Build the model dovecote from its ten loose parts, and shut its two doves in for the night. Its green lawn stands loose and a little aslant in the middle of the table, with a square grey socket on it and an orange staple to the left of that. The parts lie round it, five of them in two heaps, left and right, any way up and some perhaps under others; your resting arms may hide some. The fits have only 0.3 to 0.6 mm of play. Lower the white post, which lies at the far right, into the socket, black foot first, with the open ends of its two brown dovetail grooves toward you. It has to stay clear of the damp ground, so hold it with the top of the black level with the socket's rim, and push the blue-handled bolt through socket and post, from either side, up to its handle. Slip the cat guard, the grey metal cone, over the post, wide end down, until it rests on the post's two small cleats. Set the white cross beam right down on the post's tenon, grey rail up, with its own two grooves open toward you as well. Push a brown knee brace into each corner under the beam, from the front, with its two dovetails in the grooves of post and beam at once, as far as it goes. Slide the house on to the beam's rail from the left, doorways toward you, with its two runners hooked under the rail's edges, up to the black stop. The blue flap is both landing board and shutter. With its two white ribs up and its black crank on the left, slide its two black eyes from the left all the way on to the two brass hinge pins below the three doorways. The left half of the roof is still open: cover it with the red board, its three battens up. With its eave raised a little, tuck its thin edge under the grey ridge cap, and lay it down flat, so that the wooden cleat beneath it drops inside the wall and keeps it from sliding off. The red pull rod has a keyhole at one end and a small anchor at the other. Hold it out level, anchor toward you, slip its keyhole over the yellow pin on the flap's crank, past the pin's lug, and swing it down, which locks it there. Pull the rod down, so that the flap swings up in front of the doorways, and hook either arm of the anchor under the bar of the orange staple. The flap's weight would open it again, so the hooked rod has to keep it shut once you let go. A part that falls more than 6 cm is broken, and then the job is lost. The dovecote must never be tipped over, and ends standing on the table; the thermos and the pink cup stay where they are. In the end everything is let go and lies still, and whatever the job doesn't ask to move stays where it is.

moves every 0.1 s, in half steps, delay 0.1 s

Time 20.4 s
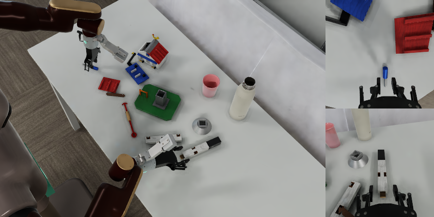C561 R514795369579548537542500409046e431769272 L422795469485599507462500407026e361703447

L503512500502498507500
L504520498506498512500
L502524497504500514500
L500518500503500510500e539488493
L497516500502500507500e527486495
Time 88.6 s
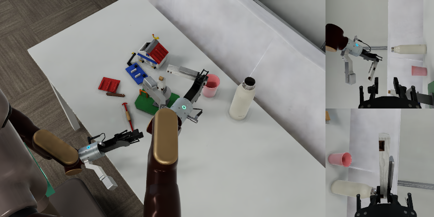C561 R529731411552523582514403518014e491703279 L475765376590467527530594515036e348768397

R464518543511504493490 L492506514477500497500
R459528529508504493490 L492506514480500497500
R459532523512510489490 L491506518472502493500
R450538524509504495490 L492508514478502495500
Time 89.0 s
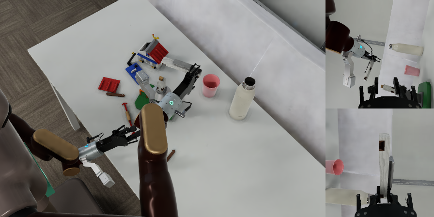C561 R521735418558511581507401508014e491710288 L473766380589469532534594496036e344769393

R452544516508502496490 L493506512478500495500
R457546506508506493490 L492506517472500493500
R451554507505504497490 L492506514477502494500
R459550506504504498490 L489508517472502493500
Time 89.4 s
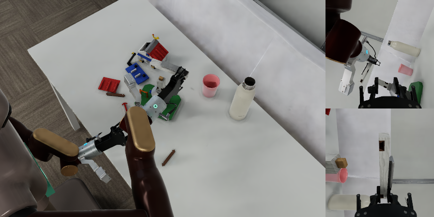C561 R511743420561503579503400502014e488720294 L472767382589471536537591481036e341769390

R466548504505504497490 L487510523465502493500
R475542503e480546509 L486512524463502491500
R487538500 L485510526462502490500
R497520500 L486512527462502493500
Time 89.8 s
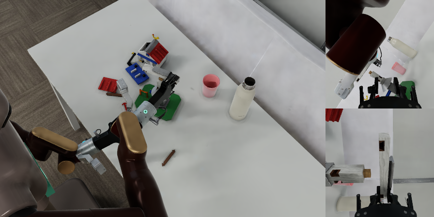C561 R507750421562500578501400500014e485727296 L469770387588476541542579456036e338769388

R499506502 L490510528463502491500
L495510532463502491500e485500483
L500512536463502491500e488500486
L505512539462500490500
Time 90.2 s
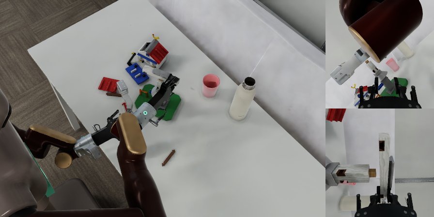C561 R507751421562501578501400500014e484728296 L468772394587482545546561436036e335769386

L508510542463502491500
L511508541463502491500
L509508543463502491500
L509510543463502491500
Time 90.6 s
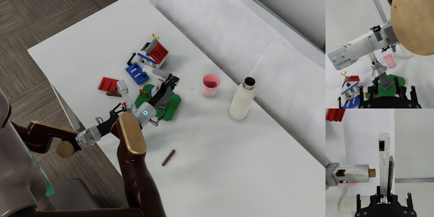C561 R507751421562500578501400500014e484729296 L470774402587490548548538421036e334769385

L511508541466502491500
L507504526479500494500
L507500521484500495500
L508504519481502495500
